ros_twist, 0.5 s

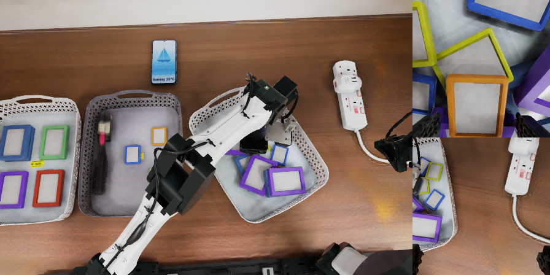R 241 -373 261, 53 23 -82, 25 -96 -11, 88. L 332 -98 39, 0 2 -100, -99 11 0, 55. Camera 16 28 905, 36 -1 -93, -4 -100 -1

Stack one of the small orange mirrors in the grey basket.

right_twist: {linear: {x: 0.000, y: 0.000, z: 0.000}, angular: {x: 0.00, y: 0.00, z: 0.00}}
right_gripper: {position: 0.088}
left_twist: {linear: {x: 0.002, y: 0.002, z: -0.002}, angular: {x: 0.00, y: 0.00, z: 0.00}}
left_gripper: {position: 0.031}
